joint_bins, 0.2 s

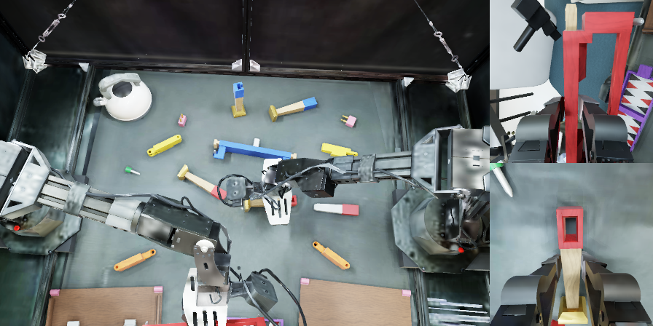R joints -9 18 22 2 46 -15, 52 -86 12, 0 5 -100, -100 -10 -1, 19. L joints -12 19 -10 -48 77 -14, -260 54 231, -72 5 -69, 68 19 -70, 14. Camera -184 -12 924, 35 0 -94, 4 -100 1

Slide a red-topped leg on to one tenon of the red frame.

127 128 128 130 128 126 0 128 128 128 128 128 128 0
